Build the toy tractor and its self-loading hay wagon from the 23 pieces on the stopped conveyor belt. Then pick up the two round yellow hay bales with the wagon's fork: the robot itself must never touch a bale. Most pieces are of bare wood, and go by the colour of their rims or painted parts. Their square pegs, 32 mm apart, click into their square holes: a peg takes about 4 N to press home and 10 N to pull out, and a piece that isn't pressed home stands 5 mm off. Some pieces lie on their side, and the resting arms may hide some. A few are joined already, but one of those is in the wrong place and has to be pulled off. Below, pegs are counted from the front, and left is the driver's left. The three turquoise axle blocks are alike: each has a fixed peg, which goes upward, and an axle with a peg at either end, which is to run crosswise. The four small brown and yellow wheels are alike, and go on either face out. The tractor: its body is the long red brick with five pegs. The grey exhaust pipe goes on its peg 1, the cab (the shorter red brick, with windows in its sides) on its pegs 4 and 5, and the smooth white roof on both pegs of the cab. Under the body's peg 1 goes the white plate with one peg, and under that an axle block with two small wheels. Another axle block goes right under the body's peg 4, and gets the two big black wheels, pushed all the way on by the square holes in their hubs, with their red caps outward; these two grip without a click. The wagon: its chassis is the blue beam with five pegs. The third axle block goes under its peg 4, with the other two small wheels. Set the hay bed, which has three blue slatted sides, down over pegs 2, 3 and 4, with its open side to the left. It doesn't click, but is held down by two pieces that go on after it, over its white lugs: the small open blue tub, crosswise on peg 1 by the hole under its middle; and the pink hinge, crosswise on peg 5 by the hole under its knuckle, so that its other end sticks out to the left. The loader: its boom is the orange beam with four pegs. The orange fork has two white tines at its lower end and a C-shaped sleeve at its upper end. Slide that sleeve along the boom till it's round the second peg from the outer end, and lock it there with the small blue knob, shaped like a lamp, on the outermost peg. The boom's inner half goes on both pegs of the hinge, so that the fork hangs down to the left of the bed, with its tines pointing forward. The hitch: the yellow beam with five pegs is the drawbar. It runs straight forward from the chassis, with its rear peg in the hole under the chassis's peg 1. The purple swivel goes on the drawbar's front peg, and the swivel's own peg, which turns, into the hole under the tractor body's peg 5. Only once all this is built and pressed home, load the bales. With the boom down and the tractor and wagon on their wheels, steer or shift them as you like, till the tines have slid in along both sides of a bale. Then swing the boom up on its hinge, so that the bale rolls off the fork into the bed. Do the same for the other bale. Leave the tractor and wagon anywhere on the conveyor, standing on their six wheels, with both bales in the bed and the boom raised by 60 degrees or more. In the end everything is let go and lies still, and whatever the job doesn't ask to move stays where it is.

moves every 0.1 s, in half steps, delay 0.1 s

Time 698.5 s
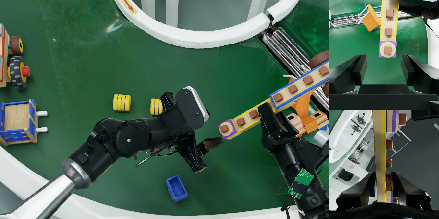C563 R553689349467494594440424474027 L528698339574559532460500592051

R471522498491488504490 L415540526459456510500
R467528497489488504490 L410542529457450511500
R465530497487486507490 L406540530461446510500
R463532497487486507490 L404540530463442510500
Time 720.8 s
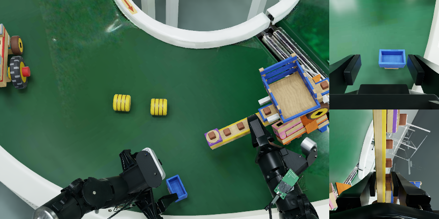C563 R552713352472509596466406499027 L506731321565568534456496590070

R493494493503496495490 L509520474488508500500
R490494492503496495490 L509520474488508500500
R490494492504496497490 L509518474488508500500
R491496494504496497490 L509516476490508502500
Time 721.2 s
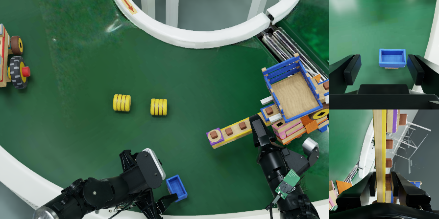C563 R552713352473509596465406499027 L506732321564568534456496590070

R491496496 L508512478492506502500
R491496498 L505506487494504499500
R494496499 L501502494
R498496498
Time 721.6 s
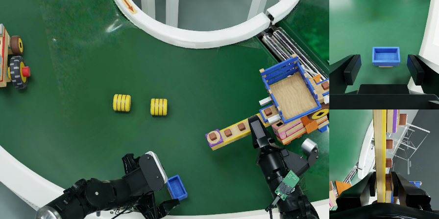C563 R551713351472508596465407498027 L507733318565570530459500591070

hold
hold
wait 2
L510512498500502500500
L522526496
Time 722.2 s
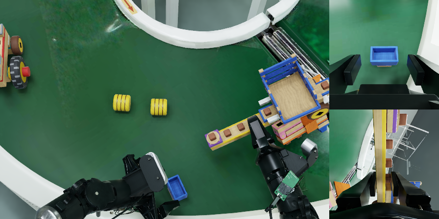C563 R551713351471508595464407497027 L507734318565570529460500591070

L519534494498504500500
L515536493
L511528496498502498500
L513524495500504498500
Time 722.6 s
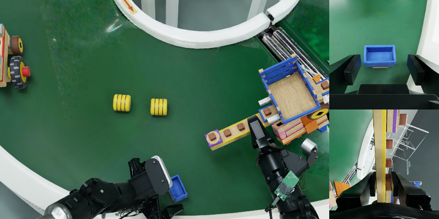C563 R551712351471508595464407497027 L510739317566571526461502592070

L513518493499504496500
L512514491499506496500
L507508505502500498500
L501502516504496499500
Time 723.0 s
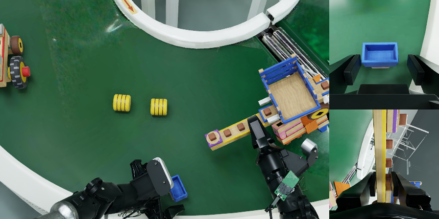C563 R551712351471508595464407497027 L511743318566570527461502592070

L500498512
L503494505
L505492497
L507492496
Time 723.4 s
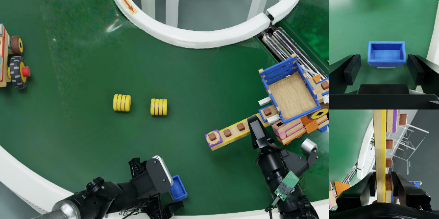C563 R551712351471508595464407497027 L510744320564571529458500591070

L509492494
L509492494
L509492494
L507492496
L507492496500502498460
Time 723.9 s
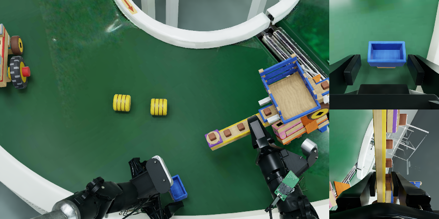C563 R551712351471508595464407497027 L510744320564571529459500591070

L505492497502502498460
L504494499502502498460
L502496500502502500460
L502496500500500500460
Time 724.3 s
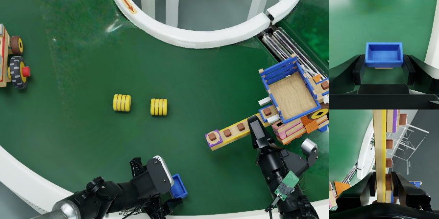C563 R551712351471508595464407497027 L510743320565570529459500591052

L500498500500498500460
L507486493500502498490
L513474483499508496490
L510470488500506498490
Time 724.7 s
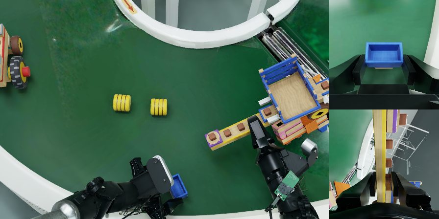C563 R551712351471508595464407497027 L511742319566570528459501591052

L503472495
L498476502500498502490
L495476507
L494478509503494504490
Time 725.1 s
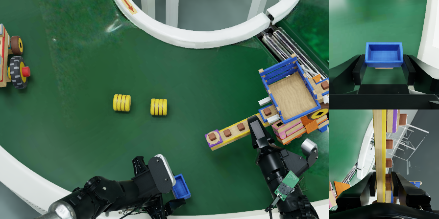C563 R551712351471508595464407497027 L512737318567569526462502592052

L494478511505494503490
L491486514503494504490
L491494514502494502490
L491498514502494502490
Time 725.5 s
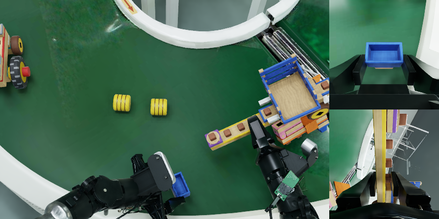C563 R551712351471508595464407497027 L511735318566570526462502592052

L493498516504492501490
L493500518504492501490
L493500518504492501490
L493500518504492501490
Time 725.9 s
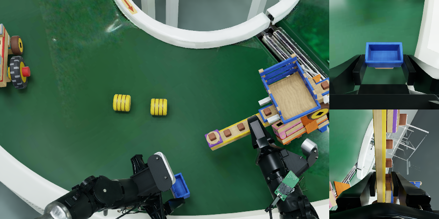C563 R551712351471508595464407497027 L511734317566570526462503592052

L495500515504494501490
L495500513504494501490
L496500509
L497502505
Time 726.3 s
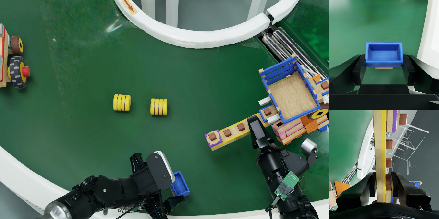C563 R551712351471508595464407497027 L511734319566570528460501592052

hold
hold
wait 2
R492520479495496505490 L500472500500500492490
R483540457491494508490 L502440500501498484490
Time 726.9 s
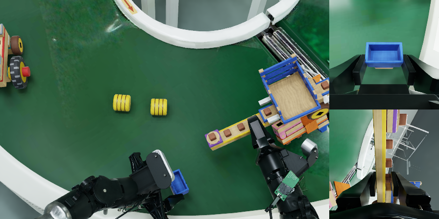C563 R551713351471508595465407497027 L511734320565570529459500591052

R469556431488490513490 L502404498501498473490
R456562415487488515490 L505382495499496467490
R428530427494486511490 L501364496501498465490
R407498446502486508490 L495356497503498465490
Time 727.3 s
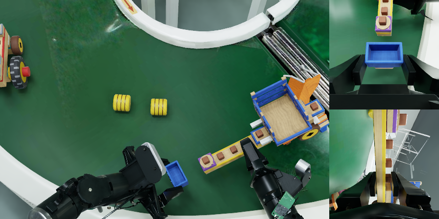C563 R546721339465512593470405501027 L510719321573560533456504590052

R396458479509488502490 L493356506504500469490
R394438501514490497490 L495362515506500470490
R404436510511492496490 L511390534503498475490
R411446504507492496490 L529414549500498480490
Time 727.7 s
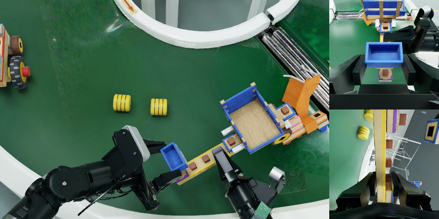C563 R529714335458506591472404494027 L508696323581545537456507589052

R425470491502492498490 L542450555494498483490
R431484484500490498490 L549478551491498486490
R456496487497494496490 L536492534492500489490
R474502493 L522492518496500493490
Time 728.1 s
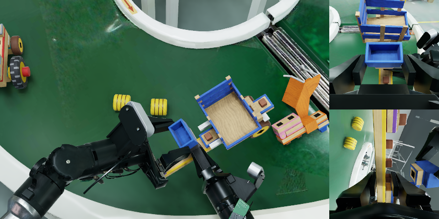C563 R518708334454503589473404490027 L513689331584540538455510589052

R487502499 L512488508499500494490
R490502500 L509486506499500494490
R490502500 L509486504499500494490
R489500498 L509488504499500494490
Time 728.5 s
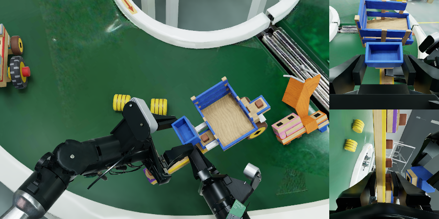C563 R517708334454504589473404491027 L514690332584539537456511589052

R489500498 L509490502
R492502500 L506494501
R496502499 L504496499
hold
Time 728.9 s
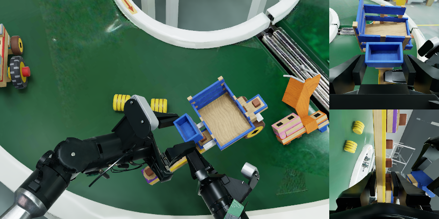C563 R515708334454505588472405490027 L515688333585538537456512589052

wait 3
L506506501501498506490
L515512501503496514490
L519518502503494516490
L517522505505494515490
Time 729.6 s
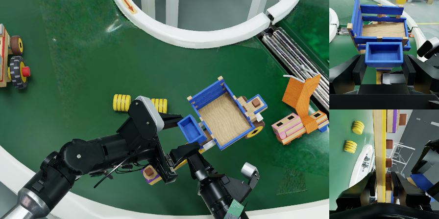C563 R515708333454505588472405490027 L518689332584540537455510589052

L509516506504494511490
L500506508504496507490
L494500509505496503490
L494498509504496501490
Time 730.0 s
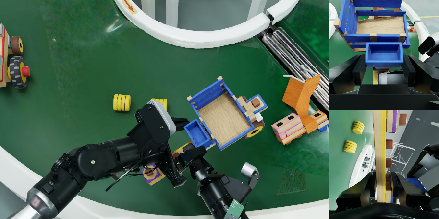C563 R515708333453505588472405490027 L520691331581544538454508589052

L494498509
L494498509
L493498507
L495500507
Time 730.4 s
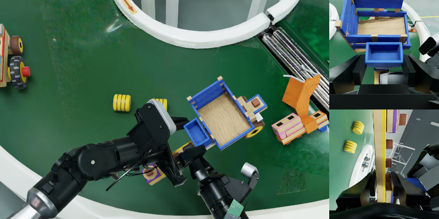C563 R515708333453505588472405490027 L520691332581544539454507588052

L497500505
hold
hold
hold
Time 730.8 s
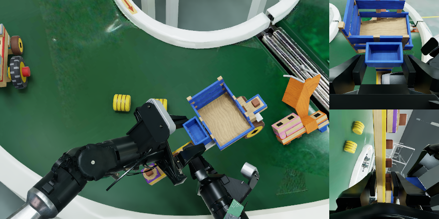C563 R515708333453505588472405490027 L520691333580544540453506588052

hold
L500504500
L500506500500498502490
L502508500
L504510499
L505510497
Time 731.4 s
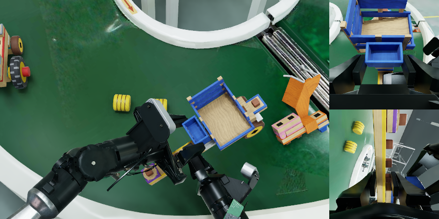C563 R515708333453505588472405490027 L519691333580544541452505587052

L505512497
L505512497500498500490
L505510495
L505508495
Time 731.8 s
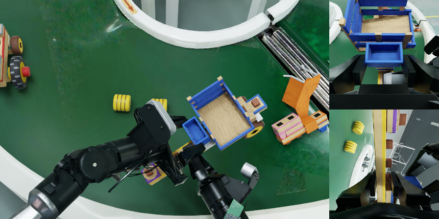C563 R515708333453505588472405490027 L519693333579544542451505587052

L505506495
L505506497498504500490
L507506496500508502490
L506508499500508502490
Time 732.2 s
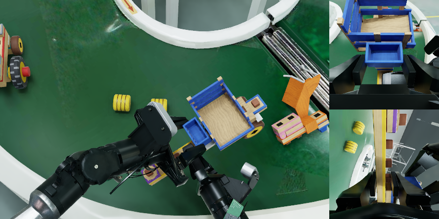C563 R515708333453505588472405491027 L520693333579544542451504587052

L505508497498508500490
L503510495496504501490
R500496500 L503512495496500501490
R500496500 L505512493
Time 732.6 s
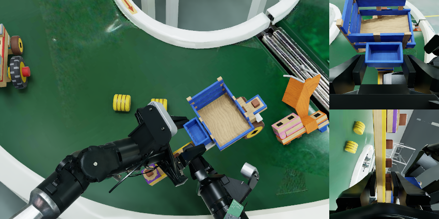C563 R515708333453505588471405491027 L520693333580544541452504588052

L505512495
R500496500 L505512495
L503512495
L503512495
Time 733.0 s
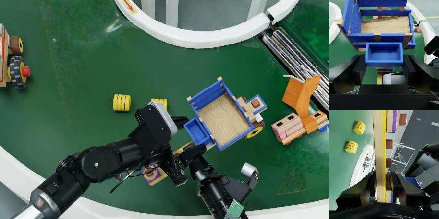C563 R515708333454505588471405491027 L520693333580544542451505587052

L503512495
L503512495
L503510495
L503510495
R500496500 L501508496
R500496500 L502508498
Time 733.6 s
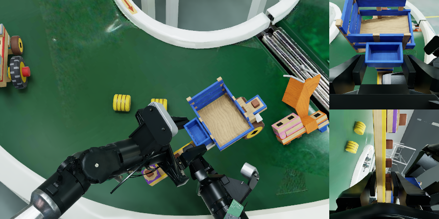C563 R515709333454506588471405491027 L520694333579544542452505587052

R498496500 L500506500
R500496502
R500496502
R500496502
R500496502
R500496502
R500496502
R500496502
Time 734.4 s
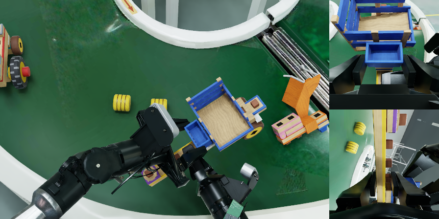C563 R515709333453506588471405491027 L520695333579545541452505588052

hold
L502498498
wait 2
R496482499507498503490 L501508496498502502490
R493472497509498504490 L501516494496502503490
R491464496511496506490 L503522493495504505490
R491466496511496506490 L503520493495504505490
R491460494513496505490 L502526491495504505490
R489456494515496505490 L502528491495502505490
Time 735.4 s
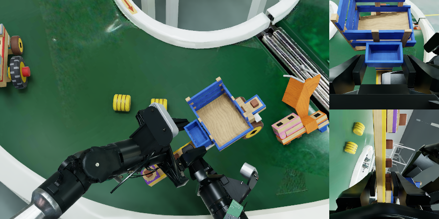C563 R515708333453505588472405490027 L520695333579545541452505588052

R489452494515496505490 L502532489493504506490
R486448493518496507490 L504536489493504504490
R486448493518496507490 L504538489493504506490
R486444491518496507490 L503540487496504509490
R483442489520494506490 L503544485497506513490
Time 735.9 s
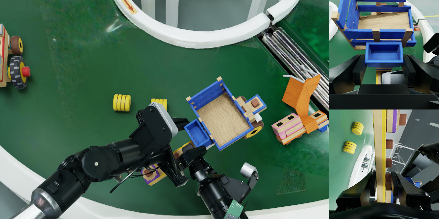C563 R515708333453504588472405490027 L520695333580544540453506588052

R484442491520494506490 L503544485493506514490
R486444491518496507490 L503544487490506512490
R486444491518496507490 L503542487490504510490
R486444491518496507490 L504540489493504507490
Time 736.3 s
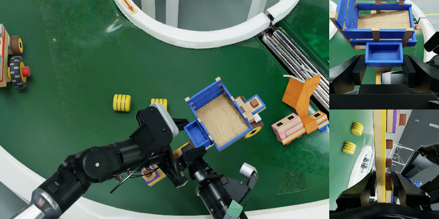C563 R514708333452504588472405489027 L520695333579546541452505588052

R488444492518496509490 L504540489493504507490
R488444492518496509490 L505542487493506507490
R490446492516496509490 L505542487491504508490
R491450494514496507490 L503544487491504508490
